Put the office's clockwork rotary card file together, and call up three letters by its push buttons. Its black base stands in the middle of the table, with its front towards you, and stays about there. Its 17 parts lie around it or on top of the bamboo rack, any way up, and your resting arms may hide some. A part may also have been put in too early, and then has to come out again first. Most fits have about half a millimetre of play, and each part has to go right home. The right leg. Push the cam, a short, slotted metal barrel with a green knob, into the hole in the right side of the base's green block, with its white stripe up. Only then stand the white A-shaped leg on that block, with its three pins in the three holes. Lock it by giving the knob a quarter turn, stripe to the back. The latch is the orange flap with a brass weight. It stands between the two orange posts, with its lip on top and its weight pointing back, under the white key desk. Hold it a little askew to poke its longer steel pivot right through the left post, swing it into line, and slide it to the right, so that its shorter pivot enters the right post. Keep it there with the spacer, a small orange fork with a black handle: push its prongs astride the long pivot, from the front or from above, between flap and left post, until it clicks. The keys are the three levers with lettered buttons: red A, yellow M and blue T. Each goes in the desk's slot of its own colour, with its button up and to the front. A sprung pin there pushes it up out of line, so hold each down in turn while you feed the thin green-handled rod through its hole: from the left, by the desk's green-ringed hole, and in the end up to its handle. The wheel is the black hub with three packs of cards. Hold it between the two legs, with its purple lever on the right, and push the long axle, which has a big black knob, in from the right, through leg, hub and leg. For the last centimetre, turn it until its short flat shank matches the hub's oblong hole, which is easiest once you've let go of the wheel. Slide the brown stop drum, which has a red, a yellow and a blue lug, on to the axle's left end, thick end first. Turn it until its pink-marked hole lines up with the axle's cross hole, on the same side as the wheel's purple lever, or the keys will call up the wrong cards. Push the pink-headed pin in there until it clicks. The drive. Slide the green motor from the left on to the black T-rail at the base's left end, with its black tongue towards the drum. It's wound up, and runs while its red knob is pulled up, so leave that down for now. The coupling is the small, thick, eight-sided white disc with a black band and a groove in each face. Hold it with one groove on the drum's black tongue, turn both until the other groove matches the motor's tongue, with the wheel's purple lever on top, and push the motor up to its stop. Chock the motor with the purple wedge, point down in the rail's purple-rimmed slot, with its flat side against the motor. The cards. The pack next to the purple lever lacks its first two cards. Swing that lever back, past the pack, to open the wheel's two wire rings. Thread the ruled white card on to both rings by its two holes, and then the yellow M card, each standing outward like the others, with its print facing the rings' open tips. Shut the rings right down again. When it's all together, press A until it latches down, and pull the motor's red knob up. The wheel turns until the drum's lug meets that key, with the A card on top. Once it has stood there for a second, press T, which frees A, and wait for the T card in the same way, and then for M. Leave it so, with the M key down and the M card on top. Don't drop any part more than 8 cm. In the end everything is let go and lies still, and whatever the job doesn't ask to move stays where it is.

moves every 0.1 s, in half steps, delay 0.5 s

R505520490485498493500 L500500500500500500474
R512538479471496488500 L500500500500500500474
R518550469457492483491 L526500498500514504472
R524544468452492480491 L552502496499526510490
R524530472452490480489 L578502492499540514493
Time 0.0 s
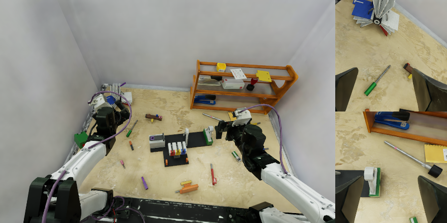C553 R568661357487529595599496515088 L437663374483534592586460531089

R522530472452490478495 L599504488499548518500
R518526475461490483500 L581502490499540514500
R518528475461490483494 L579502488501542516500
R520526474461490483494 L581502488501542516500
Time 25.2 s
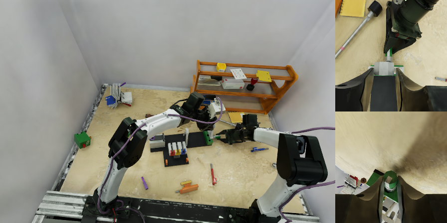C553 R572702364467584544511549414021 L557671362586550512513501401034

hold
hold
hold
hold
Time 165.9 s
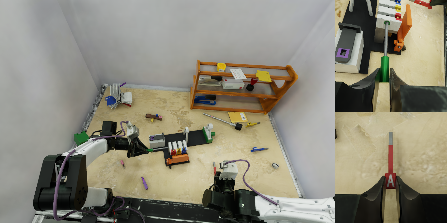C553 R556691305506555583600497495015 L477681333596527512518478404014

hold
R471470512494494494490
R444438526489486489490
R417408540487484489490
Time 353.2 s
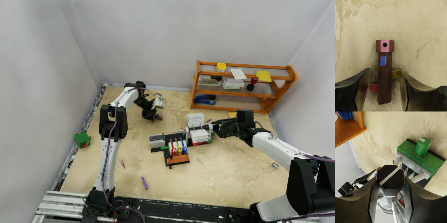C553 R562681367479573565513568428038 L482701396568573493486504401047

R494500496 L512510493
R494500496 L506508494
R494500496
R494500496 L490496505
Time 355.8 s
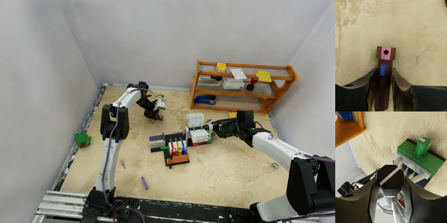C553 R562681367479573565513568428038 L485702394567574492484504401023

R494500496 L500458500
R494500496 L500482494
R494500496 L497500490
R494500496 L498500494
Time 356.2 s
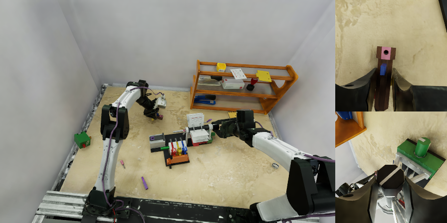C553 R562681367479573565513568428038 L485697394567574492484503401023

R494500496
R494500496
R494500496
R494500496
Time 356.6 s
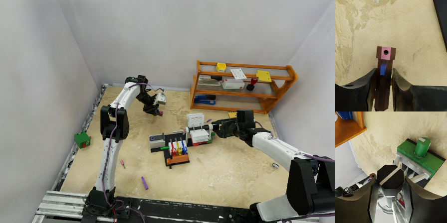C553 R562681367479573565513568428038 L485691395567574493484505401023

R494500496
R494500496
R494500496
R494500496
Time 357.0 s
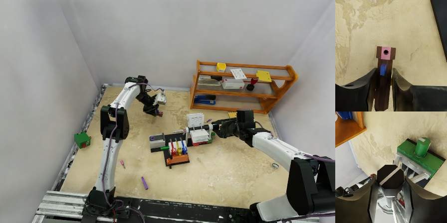C553 R562681367479573565513568428038 L485691395567574492484504401023

R494500496
R494500496
R494500496 L510476471498486498490
R494500496 L518454442496470496490
R494500496 L524434420496464496490
R494500496 L531390439512462495490
R494500496 L541378461521468492490
R494500496 L538410449514468493490
R494500496 L531446435504466494490
R494500496 L526466426498464496490
R494500496 L528468426500468496490
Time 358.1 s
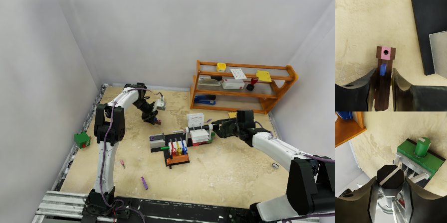C553 R562681367479573565513568428038 L483693382566575490495491401023

R494500496 L529462436506474496490
R494500496 L528464446508478493490
R494500496 L523472456508480493490
R494500496 L518478473506484496490
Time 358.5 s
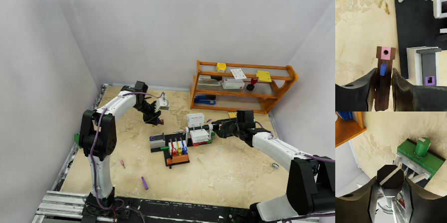C553 R562681367479573565513568428038 L487682371567574501508494401023

R494500496 L521482482506488496490
R494500496 L525484488508492495490
R494500496 L525486488508494495490
R494500496 L525486492510496497490
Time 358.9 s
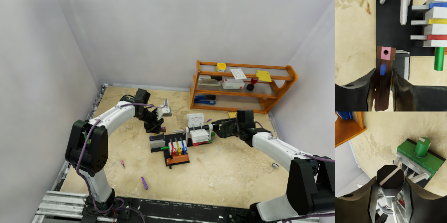C553 R562681367479573565513568428038 L490680358567574506519490402023

R494500496 L526482500510496495490
R494500496 L524482504512496495490
R494500496 L524484504510496495490
R494500496 L526486504510496495490
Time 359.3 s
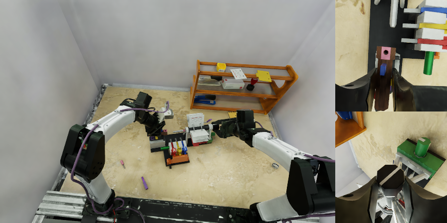C553 R562681367479573565513568428038 L492680355566575507523489403023

R494500496 L524488504508498495490
R494500496 L520488504508498495490
R494500496 L516488505508498497490
R494500496 L515488507508498497490
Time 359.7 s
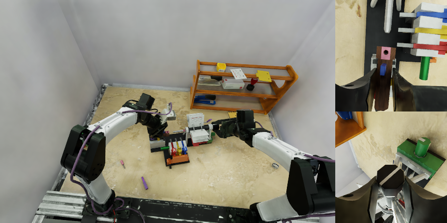C553 R562681367479573565513568428038 L494681354566575507523489403023

R494500496 L513488507508498497490
R494500496 L513488507508498495490
R494500496 L513488507508498495490
R494500496 L511488507508498495490
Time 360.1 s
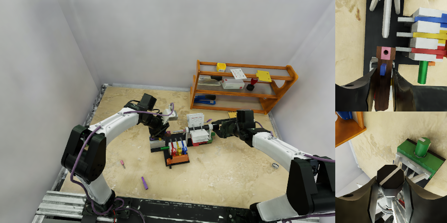C553 R562681367479573565513568428038 L496680354566575507523489403023

R494500496 L508490503506498498490
R494500496 L502492502
R494500496 L500494498
R494500496 L498496496
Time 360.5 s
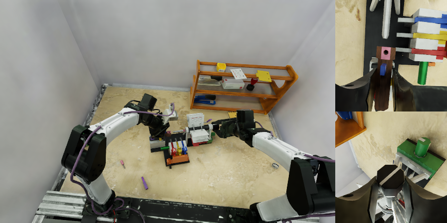C553 R562681367479573565513568428038 L497680354566575508523490403023

R494500496 L498496496
R494500496
R494500496
R494500496
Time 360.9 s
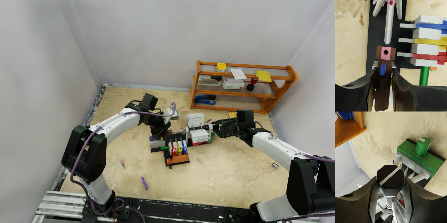C553 R562681367479573565513568428038 L498680355567574510524492403023

R494500496
R494500496 L502502500
R494500496 L506502500
R494500496 L510502501
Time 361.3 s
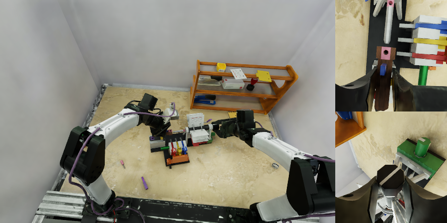C553 R562681367479573565513568428038 L498679355567573511524492403023

R494500496 L512502503
R494500496 L512502505
R494500496 L513502507
R494500496 L515502511
R494500496 L517502511
R494500496 L515502513
R494500496 L513502513
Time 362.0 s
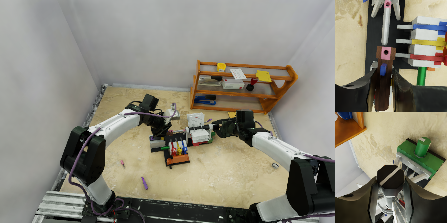C553 R562681367479573565513568428038 L499679354567573510524492403023

R494500496 L513502513
R494500496 L513500513
R494500496 L515500513
R494500496 L513500513
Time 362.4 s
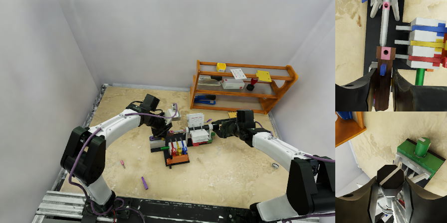C553 R562681367478573565513568428038 L499679354566574511524492403023

R494500496 L513500513
R494500496 L513500511
R494500496 L513498509504502494490
R494500496 L513496509504502494490
R494500496 L513496509504502494490
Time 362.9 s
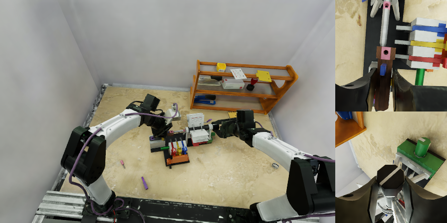C553 R562681367478573565513568428038 L499679354566575510525491404023

R494500496 L513496509504502494490
R494500496 L513494509504504494490
R494500496 L513494509504504494490
R494500496 L513492507506504494490
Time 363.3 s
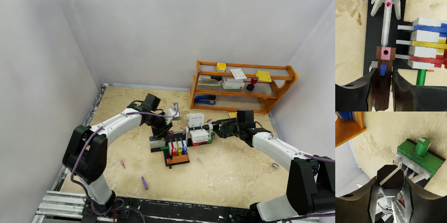C553 R562681367478573565513568428038 L499680354565575510526491404023

R494500496 L513492507506504494490
R494500496 L513490507506502494490
R494500496 L513490507506502494490
R494500496 L502490506504504496490
R494500496 L492492503502506498490
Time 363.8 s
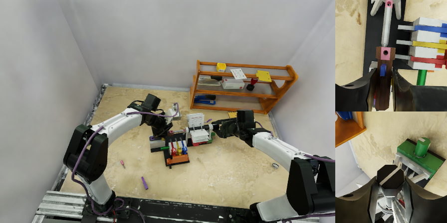C553 R562681367478573565513568428038 L499680354565576509526490404023

R494500496 L486490503502506498490
R494500496 L478488506
R494500496 L478488506
R494500496 L478488504
R494500496 L484492497
R494500496 L481498491
R494500496 L481498491494500504490
R494500496 L483498491494498504490
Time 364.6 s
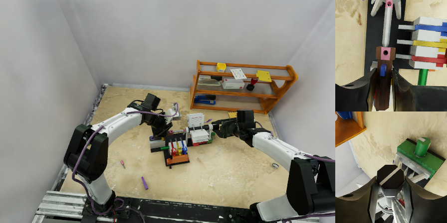C553 R562681367478573565513568428038 L499680355566575509524491403023

R494500496 L485498493494498504490
R494500496 L485498493496498504490
R494500496 L488498495
R494500496 L492498497
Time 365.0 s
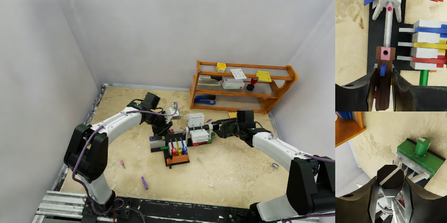C553 R562681367478573565513568428038 L500679355567574509522492403023

R494500496 L496498496
R494500496 L496498498496498504490
R494500496 L496498498496496504490
R494500496 L494498496494496504490
R494500496 L490498497494494504490
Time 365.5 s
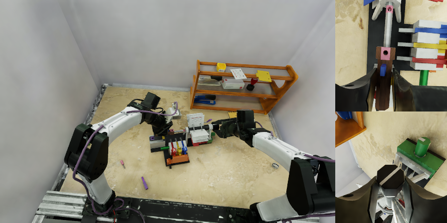C553 R562681367478573565513568428038 L500679355567574509522491403023

R494500496 L486498495494494504490
R494500496 L482498495494494504490
R494500496 L480498496496494504490
R494500496 L480498496496494504490
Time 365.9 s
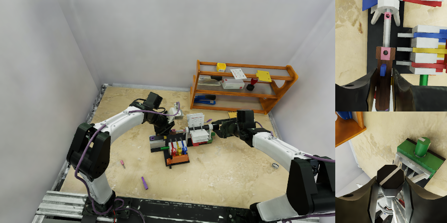C553 R562681367478573565513568428038 L503679356567573508520492402023

R494500496 L480498496496494504490
R494500496 L480498496496496504490
R494500496 L481498493496496504490
R494500496 L483498491496496504490
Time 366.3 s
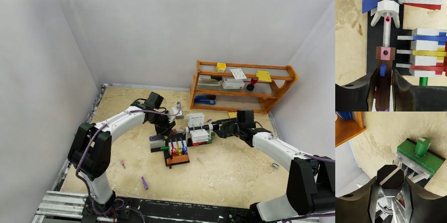C553 R562681367478573565513568428038 L504679356567573508521491403023

R494500496 L485498491496496504490
R494500496 L485498493496498504490
R494500496 L487498493
R494500496 L492498495
R494500496 L496498496
R494500496
R494500496
R494500496
R494500496 L504498498
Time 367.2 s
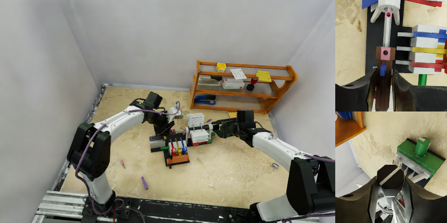C553 R562681367478573565513568428038 L502679355566574507522490403023

R494500496 L504498498
R494500496
R494500496
R494500496 L514498503
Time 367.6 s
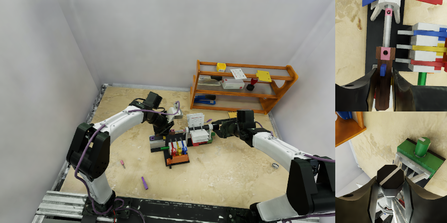C553 R562681367478573565513568428038 L501679355565575507523490403023

R494500496 L525498506500498500490
R494500496 L535498509
R494500496 L547498512
R494500496 L557500514
R494500496 L565500515501502492490
R494500496 L567500517501502490490
R494500496 L574500518503502488490
R494500496 L580500520505502486490
R494500496 L578500520505504484490
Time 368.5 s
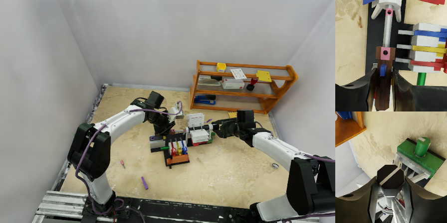C553 R562681367478573565513568428038 L502679355562578508525491404023

R492500497 L584500520507504481490
R492500497 L588500521506504479490
R492500497 L594498523508506477490
R492500497 L598498525508506477490
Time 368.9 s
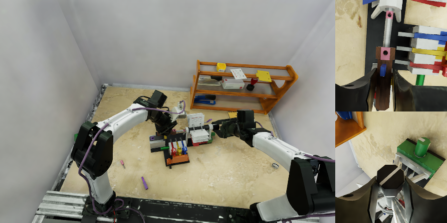C553 R562681367478573565513568428038 L503679355559581507526490404023

R490500495 L598498523508506475490
R490500495 L596498523508506475490
R490502495 L596498523510506473490
R490500495 L596498523510506473490
